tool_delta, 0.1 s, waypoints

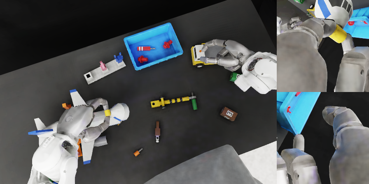R 228 864 309, -88 47 -3, -27 -55 -79, 43, tips -46 -73 198, -42 -124 197, -19 -80 96, 0 -82 92, 20 -87 81. L -96 815 100, 61 77 19, -29 0 96, 15, tips -39 89 192, -39 113 195, -17 78 100, 1 80 93, 21 83 84. Camera 998, 0 98 20, 100 0 0

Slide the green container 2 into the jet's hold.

R617443413532509466502t500500500i500500500l500500500 L499500500500500500494t499499501i500500500m500500500
